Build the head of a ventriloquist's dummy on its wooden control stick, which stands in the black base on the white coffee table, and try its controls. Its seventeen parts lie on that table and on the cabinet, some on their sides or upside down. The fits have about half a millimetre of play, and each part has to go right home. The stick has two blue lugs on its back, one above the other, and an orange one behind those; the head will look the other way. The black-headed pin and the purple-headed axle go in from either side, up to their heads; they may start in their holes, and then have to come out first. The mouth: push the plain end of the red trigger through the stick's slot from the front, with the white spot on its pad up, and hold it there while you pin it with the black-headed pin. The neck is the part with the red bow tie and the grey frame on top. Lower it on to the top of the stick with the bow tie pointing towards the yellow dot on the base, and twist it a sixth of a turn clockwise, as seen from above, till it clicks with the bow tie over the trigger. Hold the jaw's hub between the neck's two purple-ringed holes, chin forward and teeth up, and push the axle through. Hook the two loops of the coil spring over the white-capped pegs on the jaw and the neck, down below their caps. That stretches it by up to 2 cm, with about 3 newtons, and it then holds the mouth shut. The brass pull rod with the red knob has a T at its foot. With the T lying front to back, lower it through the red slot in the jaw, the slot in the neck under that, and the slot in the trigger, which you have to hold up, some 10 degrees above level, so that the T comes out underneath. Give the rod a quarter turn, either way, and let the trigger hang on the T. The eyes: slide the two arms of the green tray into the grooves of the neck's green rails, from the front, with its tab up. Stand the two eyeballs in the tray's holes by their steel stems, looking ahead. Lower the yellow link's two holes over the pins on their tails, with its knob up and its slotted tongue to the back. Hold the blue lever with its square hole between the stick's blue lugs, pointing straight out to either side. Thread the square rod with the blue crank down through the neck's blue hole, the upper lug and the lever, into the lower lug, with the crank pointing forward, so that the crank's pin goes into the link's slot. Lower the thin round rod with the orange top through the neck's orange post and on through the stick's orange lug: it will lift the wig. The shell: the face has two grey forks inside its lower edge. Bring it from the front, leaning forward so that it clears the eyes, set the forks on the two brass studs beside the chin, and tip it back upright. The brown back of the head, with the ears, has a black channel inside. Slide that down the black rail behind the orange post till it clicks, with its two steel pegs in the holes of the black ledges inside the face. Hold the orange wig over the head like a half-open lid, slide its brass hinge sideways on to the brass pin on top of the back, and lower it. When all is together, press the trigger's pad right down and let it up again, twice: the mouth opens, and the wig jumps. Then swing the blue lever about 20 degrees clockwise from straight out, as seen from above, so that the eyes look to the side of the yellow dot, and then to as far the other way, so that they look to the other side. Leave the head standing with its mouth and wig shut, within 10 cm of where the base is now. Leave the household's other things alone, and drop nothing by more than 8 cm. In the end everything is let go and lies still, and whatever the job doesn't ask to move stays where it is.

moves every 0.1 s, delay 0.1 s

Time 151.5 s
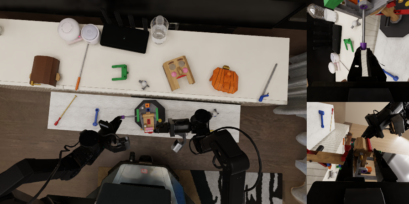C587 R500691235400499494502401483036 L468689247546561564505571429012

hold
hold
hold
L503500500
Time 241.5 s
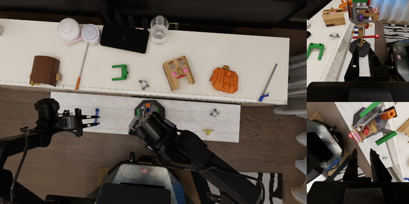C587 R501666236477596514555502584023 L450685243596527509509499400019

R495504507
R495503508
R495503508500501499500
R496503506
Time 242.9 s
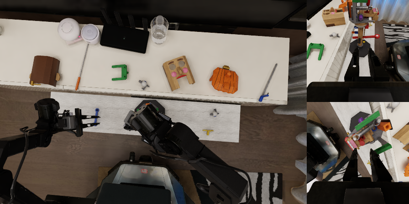C587 R498670240478596515550498587023 L450685243596527509509499400019

R498511501500499500500
R498510501
R498507500499499500500
R498507500
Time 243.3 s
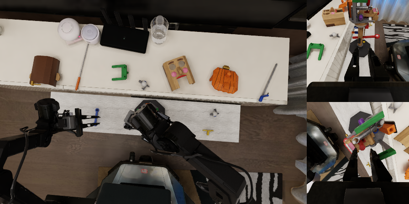C587 R497674241478596515549498587023 L450685243596527509509499400019

R497507501
R497508500
R497508500
R498508500
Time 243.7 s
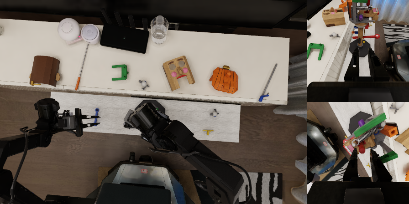C587 R497677241478597514549498587023 L450685243596527509509499400019

R499505499500499500476
R499502499500499500476
R499500499500500500488
R499500499500500501489
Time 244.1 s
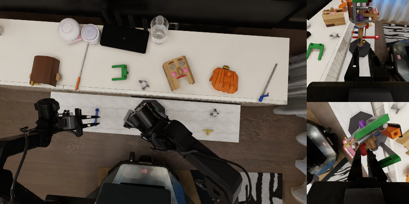C587 R497678241478597514548498587011 L450685243596527509509499400019

R499500499500499501489
hold
hold
hold
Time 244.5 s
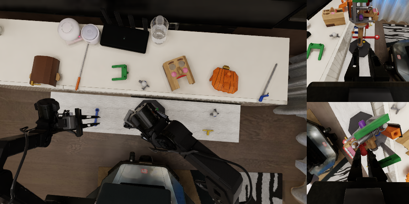C587 R497678241478597514548498588011 L450685243596527509509499400019

hold
R499500500499496500490
R499499500499491500490
R499500500499486500490
R499500500500484500490
R500500500500483500490
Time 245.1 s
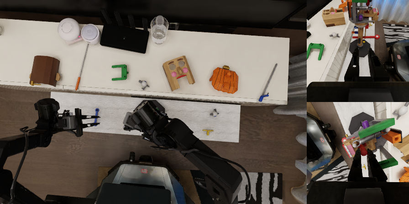C587 R496678241476597511534498594011 L450685243596527509509499400019

R500500501499483500490
R500501501499483500490
R499502501500483500490
R500502500500486500490
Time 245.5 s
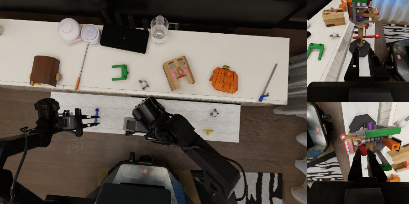C587 R496678241474597503506498600011 L450685243596527509509499400019

R500501501499489500490
R500501501499494500490
hold
hold
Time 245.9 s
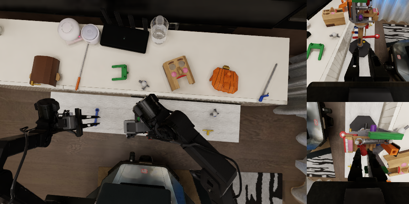C587 R496678242474596500496499600011 L450685243596527509509499400019

hold
hold
R500500500500500500514
R500500500500500500508
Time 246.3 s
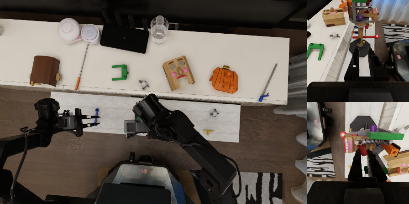C587 R496678242474596500496499600012 L450685243596527509509499400019

R500500500500500500505
hold
hold
hold
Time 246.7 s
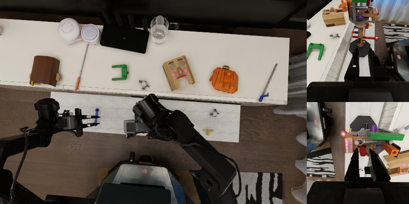C587 R496678242474596500496499600019 L450685243596527509509499400019

R501495499
R501490499
R503484499
R504481500
R502487500
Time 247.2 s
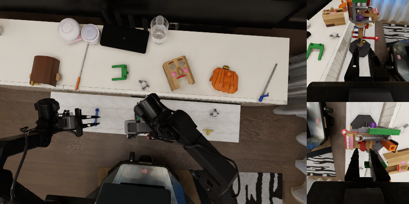C587 R498673241474596499496500600019 L450685243596527509509499400019

R499495501
hold
R499502499
hold
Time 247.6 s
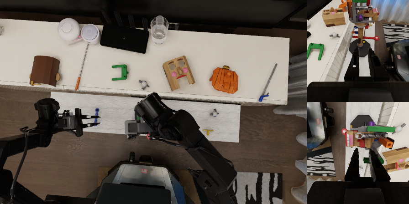C587 R498672242473596500496499600019 L450685243596527509509499400019

hold
hold
hold
L502503504497499502500
L504507508493497504500
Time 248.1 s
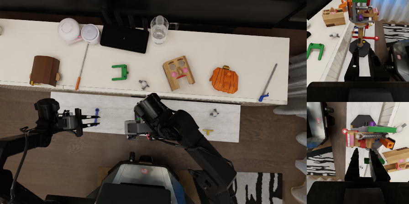C587 R498672241474596499496499600019 L450685244596527509509499400019

L507512515489494507505
L508515520487492509505
L508517522487491509506
L508517522487490508500
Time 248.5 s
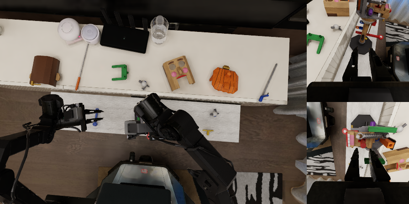C587 R498672241474596499496500600019 L453690251591540514521484404024

L508516521487489508505
L508515521488489509500
L508514521489489508500
L508513521489488507500
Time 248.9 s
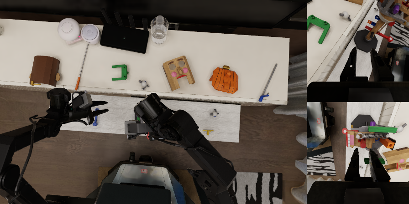C587 R498672241474596499496500600019 L455696259582553520539472413029

L508513520489487507506
L508512520489487508506
L507510520490486507506
L507509520491485506500
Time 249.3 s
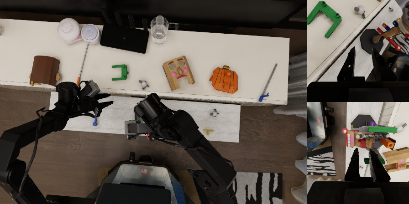C587 R498672241474597499496500600019 L457700267573563526557465425035

L507509519492485506505
L508508518492485506500
L507506517493484505500
L507505517494484505500
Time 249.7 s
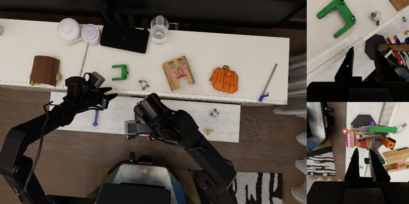C587 R498672241474597499496500600019 L460703274560573533575463445040

L507504516495483505500
L507503515495483504500
L507501514496483504500
L506500513497484503500
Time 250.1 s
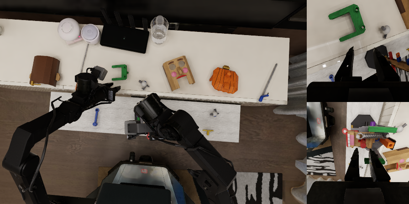C587 R498672241474597499496500600019 L462704282544579542590466472040

L506500508498490502500
L504501506498492502500
L502501506498490502500
L503500507499490501500
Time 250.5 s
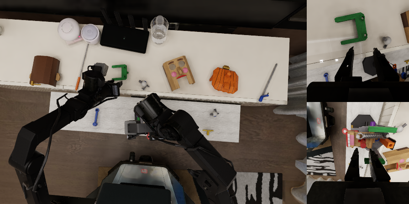C587 R498672241474597499496500600019 L463703285536581546593467485040

L503500505499493501500
L502500504499492501500
L502500505499490501500
L503500503500493501500
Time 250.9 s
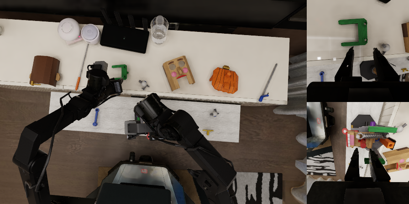C587 R498672241474597499496500600019 L464702287529582550595468497040

L502501501
L501502499
L500503500
L500503500
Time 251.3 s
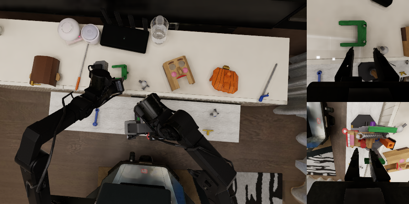C587 R498672241474597499496500600019 L464702288527582551595468501040

L500503500
L499502499
hold
hold
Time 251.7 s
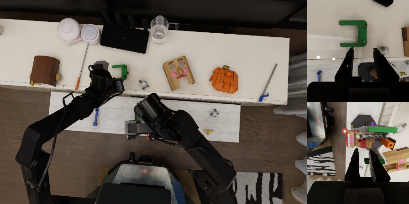C587 R498672241474597499496500600019 L464702288526582551595469501040

hold
L501507505
L502514508499500501500
L502516507
L501514506
L501511507
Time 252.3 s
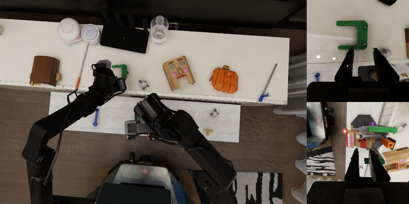C587 R498672241474597499496500600019 L466707290526583550595469501040

L501508507
L500507504
L499506503
L499506504
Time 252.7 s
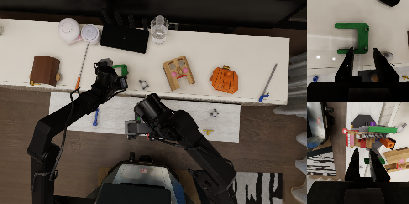C587 R498672241474597499496500600019 L467709292526582550595469502040

L500507505
L500509504
L499507503
L498504502499500500460
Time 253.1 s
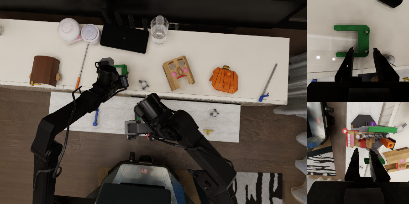C587 R498672241474597499496500600019 L467712293525583550595470502040

L498501501500500500460
L498500501500500500474
L498501500500500500477
L498501501500500501477
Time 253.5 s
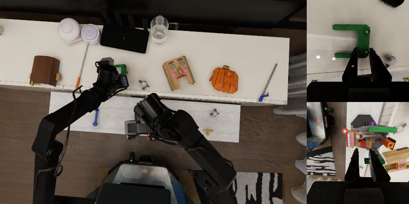C587 R498672241474597499496500600019 L467712293525583550595470502024

L499500500500500500477
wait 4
R509489505500502505500
R518478510500505510500
R529465515501508515500
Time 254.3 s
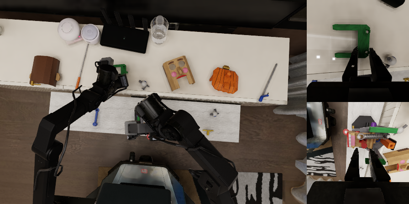C587 R498671241470596498496501600019 L467712293525583550595470502024

R535457518503509518500
R536459516504509519500
R535463514505508519500
R533472510505507519500
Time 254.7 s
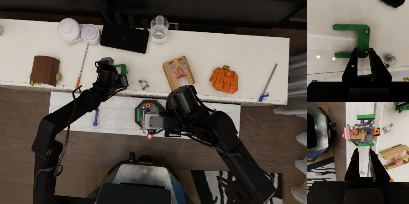C587 R508659246448585503505500600019 L467712293525583550595470502024

R532478509505507519500
R532492508505506518500
R531502507506505518500
R530517503504504516500
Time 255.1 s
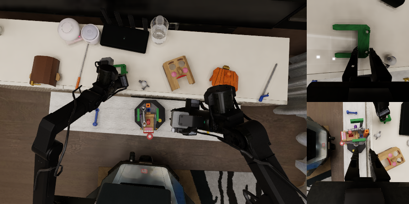C587 R517653249426567511511496599019 L467712293525583550595470502024

R529528500503504514500
R525528499501504510500
R523530496500503508500
R521531494500502509500
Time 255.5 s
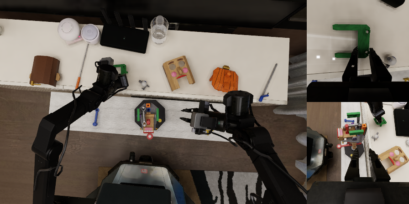C587 R526662249414549516515495599019 L467712293525583550595470502024

R522535491499503509500
R517528493499502506500
R517527490499502506500
R517526488499502507500
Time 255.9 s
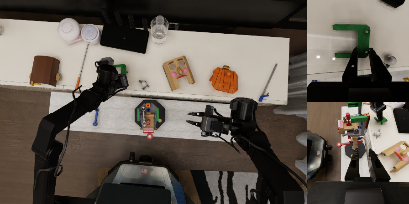C587 R531671246410540518518496598019 L467712293525583550595470502024

R518527486498503506500
R515525488498503505500
R509515493499502503500
R507511494499501503500
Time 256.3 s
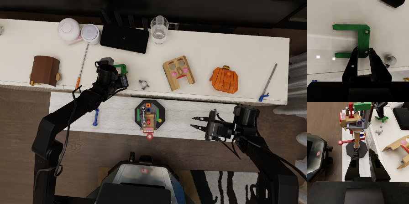C587 R536679242408533520521498598019 L467712293525583550595470502024

R507509493500501503500
R508510493500501503500
R506509493
R505508495499501502500
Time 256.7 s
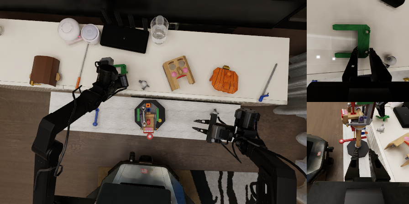C587 R538683239407530521521499598019 L467712293525583550595470502024

R505506495
R505506496500501502500
R505506496500501503500
R504505496
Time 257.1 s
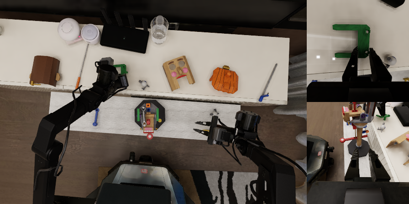C587 R540684238406527522522499598019 L467712293525583550595470502024

R502504498
hold
hold
hold
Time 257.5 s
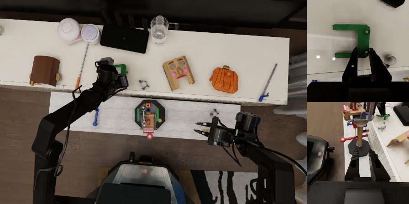C587 R540686237406527522523500597019 L467712293525583550595470502024

hold
R496496506495501501500 L501486500
R492492512490503502500 L502471500
R493492510494502502500 L502473501
R491491511493501502500 L511467502504498494490
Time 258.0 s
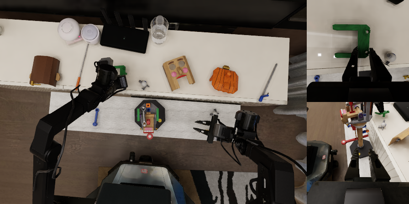C587 R539685239406526522526510596019 L466708292525584548596470502024

R489489515488503503500 L517467499504496490490
R489490514491502503500 L516474497503497491490
R488489513491502503505 L518473497503496489490
R487487516487504503505 L520471495503495486490
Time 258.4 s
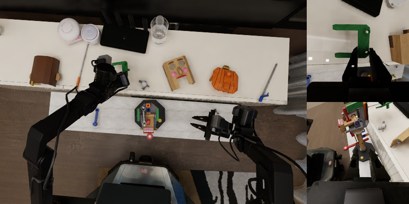C587 R536682243406525522529526592019 L471697293531578554591460506024

R489488514491503502500 L518475495503497488490
R488486513492503503500 L518473494503497487490
R486485515487504504500 L518471493503495484490
R488487512492502503500 L515477493502497488490
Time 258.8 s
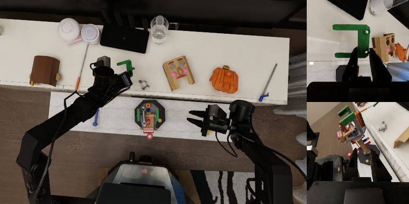C587 R532678248406525523533545583023 L478687292541570559582443510024

R487484513492502503500 L515474491502497488490
R486483514486504504500 L516470490502496484490
R488485511491503503500 L514476491502498488490
R487484511492503503505 L512474491502498487490
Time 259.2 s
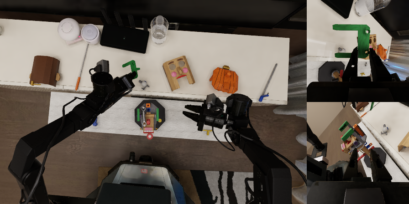C587 R527673254406524524534560572023 L484676288551558563568428512024

R485482513487505505505 L513471488501497484490
R488484510492503504500 L511478489500499488490
R487482510492502504500 L511473488501499487490
R485479512486504505500 L511468486500497483490
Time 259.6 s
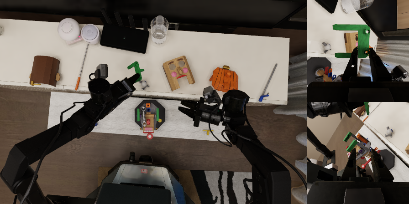C587 R523668258406522525533574558027 L488667285558548566553416514024

R482474514485505506500 L512462481500498479490
R481473512485505507500 L512460480501499479490
R481472511485505507500 L508462479500500480490
R482471510485504507500 L507463477499501479490
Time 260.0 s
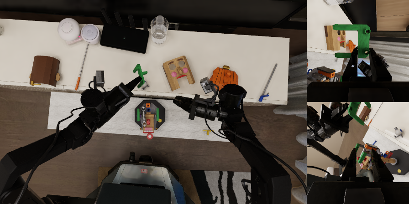C587 R516660263406521528530589534027 L492653278568530567527405516024

R482469509485504508500 L504464477499501480490
R482469508485504508500 L502464477499501480490
R483469507485504508500 L500471480499501484490
R484468506485504508500 L500477483499501487490
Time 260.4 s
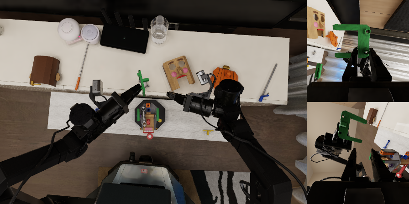C587 R511651266406517529522597512027 L492641271573515566504402518024

R486472504488503507500 L500488490499501493490
R489476502491502506500 L501495495
R491481502493501505500
R493485502495501504500
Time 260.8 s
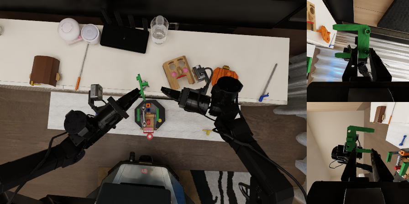C587 R506642268406514530512599493027 L492637268575509566496402519024

R496490501497501502500
R497492501498501501500
R497490501497501502500
R496489501496501503500
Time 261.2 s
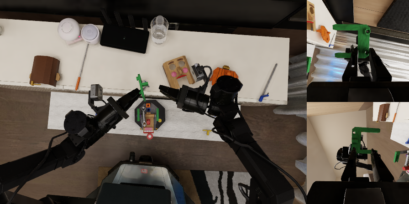C587 R505639268406513530509599487027 L492637268575509566495402519024

R496489500496501503500
R496489500497501502500
R498491500
R499493500
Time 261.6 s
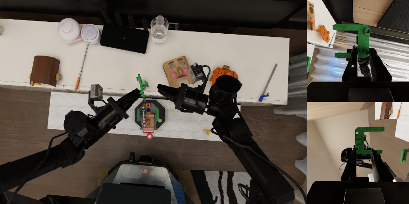C587 R503636268405512531506598481027 L492637268575509566495402519024

R500495501
R500496501
R500497500
hold
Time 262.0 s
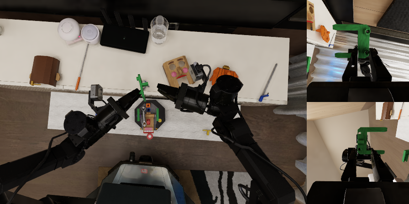C587 R504636268406511531506598481027 L492637268575509565495402519024

hold
hold
hold
hold
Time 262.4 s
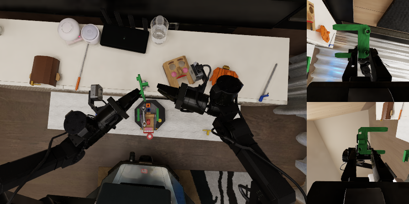C587 R503635268406511531506598481027 L492637268575509565495402519024

hold
R492501503501499501500
R485501505
R483502506502498501500
R485505505
R488506504
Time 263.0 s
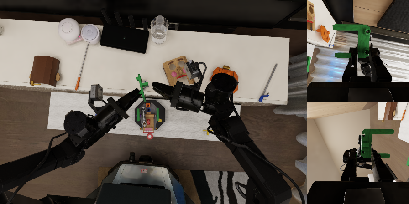C587 R499634270405509530504599484027 L492637268575509565495402519024

R489505503
R493504502
R494503502
R493503502
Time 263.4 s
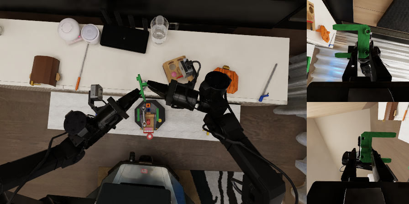C587 R496635271405509530504599484027 L492637268575509565495402519024

R491503503
R492503502
R495503502499500500472
R497503501499500500472
